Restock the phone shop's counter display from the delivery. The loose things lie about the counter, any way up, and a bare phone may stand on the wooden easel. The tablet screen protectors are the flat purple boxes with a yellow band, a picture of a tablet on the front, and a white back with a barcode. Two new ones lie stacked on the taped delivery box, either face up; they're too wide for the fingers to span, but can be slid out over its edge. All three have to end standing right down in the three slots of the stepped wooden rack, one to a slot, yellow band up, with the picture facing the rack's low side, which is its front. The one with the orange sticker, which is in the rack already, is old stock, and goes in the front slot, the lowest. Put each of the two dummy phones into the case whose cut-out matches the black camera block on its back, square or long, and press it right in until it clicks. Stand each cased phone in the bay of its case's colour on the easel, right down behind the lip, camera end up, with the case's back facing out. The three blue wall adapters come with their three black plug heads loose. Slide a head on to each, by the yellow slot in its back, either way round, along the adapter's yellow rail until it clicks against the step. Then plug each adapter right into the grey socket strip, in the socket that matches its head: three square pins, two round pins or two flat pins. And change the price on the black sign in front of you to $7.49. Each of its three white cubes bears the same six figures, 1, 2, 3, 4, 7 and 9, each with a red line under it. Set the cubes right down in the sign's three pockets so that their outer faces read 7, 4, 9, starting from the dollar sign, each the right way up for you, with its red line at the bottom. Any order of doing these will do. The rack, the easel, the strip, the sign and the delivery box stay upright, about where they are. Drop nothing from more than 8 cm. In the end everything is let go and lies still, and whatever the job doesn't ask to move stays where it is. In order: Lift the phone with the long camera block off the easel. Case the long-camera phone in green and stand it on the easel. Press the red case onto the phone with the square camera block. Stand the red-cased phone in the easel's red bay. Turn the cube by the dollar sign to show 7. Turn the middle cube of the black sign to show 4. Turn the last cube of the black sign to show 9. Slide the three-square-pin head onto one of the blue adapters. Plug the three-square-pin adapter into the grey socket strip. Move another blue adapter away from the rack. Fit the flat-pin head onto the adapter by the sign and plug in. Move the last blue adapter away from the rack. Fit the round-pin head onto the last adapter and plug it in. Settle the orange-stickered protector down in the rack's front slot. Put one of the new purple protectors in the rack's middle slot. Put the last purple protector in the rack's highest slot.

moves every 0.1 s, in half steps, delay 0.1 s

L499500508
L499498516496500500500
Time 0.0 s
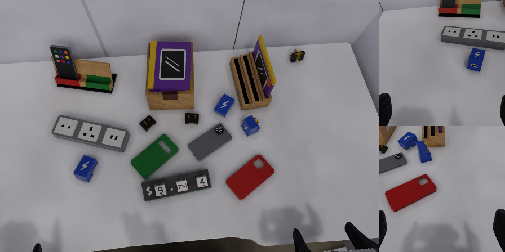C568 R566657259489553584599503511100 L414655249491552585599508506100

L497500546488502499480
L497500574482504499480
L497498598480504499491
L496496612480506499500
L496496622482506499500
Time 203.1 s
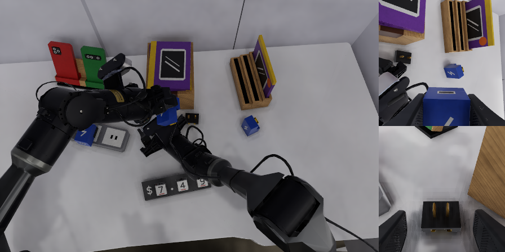C568 R471696331443553563574502567062 L487642320560571539574433509036

R483514521 L424510473435446450490
R485512519 L428520471433446449490
R489508511 L432532471433446451490
R496504504 L436540474431446451490
L439544480435450456490
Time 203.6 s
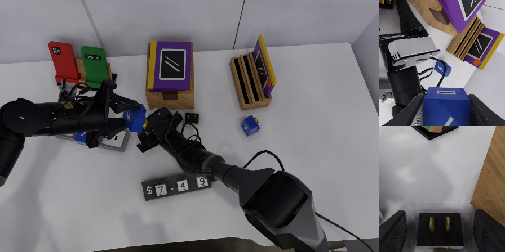C568 R469698334443552563575501567062 L469645315567565535533431565036

L441546484439452458490
R500500500502500498466 L461534489456464469490
R500500500502500500466 L476522492471476478490
R500500500500500500480 L492508495487490487490
R500500500500502500489 L498502496495496492490
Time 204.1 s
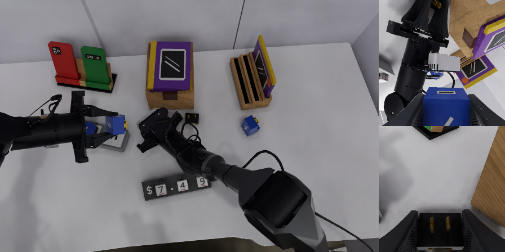C568 R469698334443552563574500567039 L459652313570562535498453588036

R500500500500502500489 L502500496496498494490
R500500500500500500489 L504500496
L504500498
L504500498
hold
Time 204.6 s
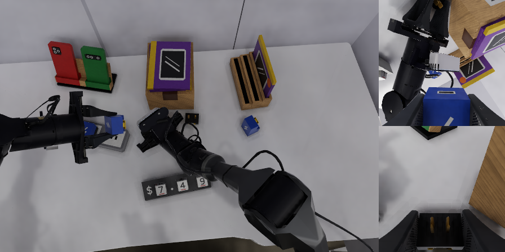C568 R469698335443552564575501566039 L459652313571561535496454589036

hold
hold
hold
hold
hold
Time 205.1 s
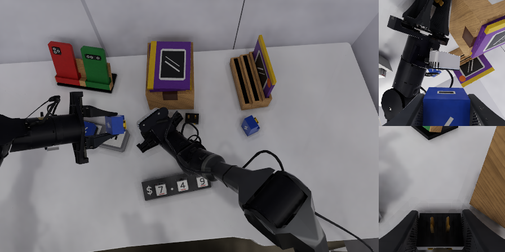C568 R469698334443552563574500567039 L459652313571561535495454589036

R500492500 L506532506502508504490
R500484500 L513562513506516506490
R504464498494506506490 L513556513506514506490
R506442496487510511490 L509538509504508504490
R514416495470524528490 L506514506
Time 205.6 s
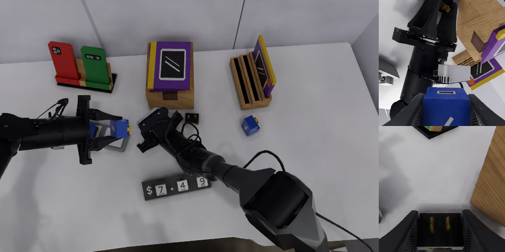C568 R469697334443554563575502566039 L460658313573562531501454589036

R519400491457534543490 L504506506
R521404481442542554490 L504506504
R524412474434546558490 L504506504
R522414471432546562490 L504506504
R520412471433546566490 L502504502
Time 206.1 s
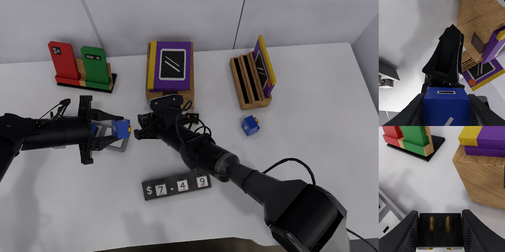C568 R472681330443558558582543538039 L461659313572562531502453588036

R518414465431544566490
R517418459430542563490
R517424453426538561490
R515428449424536561490
R512428443424532561490
